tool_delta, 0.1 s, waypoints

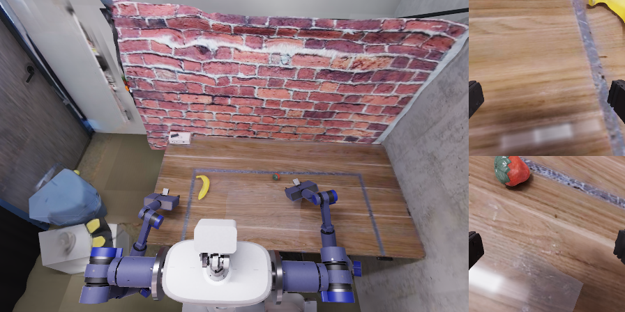R 354 1230 645, -10 76 64, 93 -15 33, 82. L -333 1231 582, 18 74 65, 98 -7 -19, 82. Camera 1323, 1 82 57, 100 -1 0

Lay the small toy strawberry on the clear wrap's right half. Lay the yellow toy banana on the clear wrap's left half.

R560479546516457496500 L552594552499457502500
